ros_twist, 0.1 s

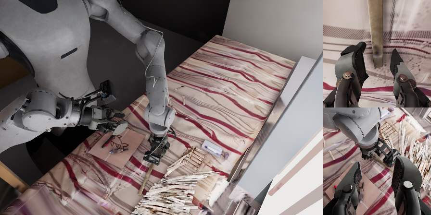R 404 -37 315, 49 71 -51, 81 -59 -3, 45. L 451 85 13, 1 -6 -100, -96 -28 0, 33. Camera 773 -302 859, -42 53 -74, 78 62 0

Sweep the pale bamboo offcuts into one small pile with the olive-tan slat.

right_twist: {linear: {x: 0.000, y: 0.000, z: 0.000}, angular: {x: 0.00, y: 0.00, z: 0.00}}
right_gripper: {position: 0.046}
left_twist: {linear: {x: 0.000, y: 0.000, z: 0.000}, angular: {x: 0.03, y: 0.02, z: -0.01}}
left_gripper: {position: 0.000}
